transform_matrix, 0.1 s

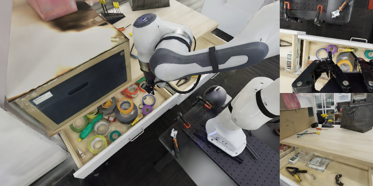R 323 231 221, -14 -13 -98, -12 99 -11, 44. Camera 72 540 800, 41 -35 -84, -65 -76 0
matrix: -0.982 -0.124 -0.140 0.323 -0.107 0.986 -0.126 0.231 0.153 -0.108 -0.982 0.221; gripper: 0.044

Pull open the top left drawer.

matrix: -0.989 -0.087 -0.117 0.330 -0.076 0.992 -0.098 0.262 0.125 -0.088 -0.988 0.183
